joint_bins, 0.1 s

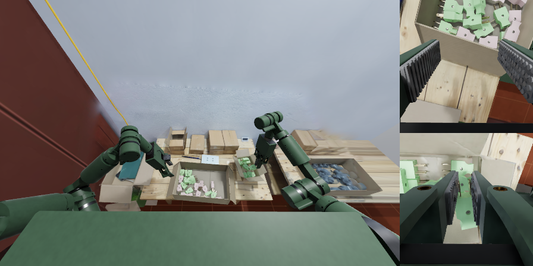R joints 142 -93 64 59 23 -118 -74, 487 -363 132, -19 -4 -98, -96 -18 20, 14. L joints -114 -86 145 -115 -29 108 9, 429 158 188, 6 -25 -97, -97 -23 0, 61. Torso joints 100. Base. Camera 114 -1 850, 66 0 -75, 0 -100 0

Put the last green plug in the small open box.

127 128 128 126 128 131 128 0 128 128 128 128 128 128 128 181 128 128 128 128
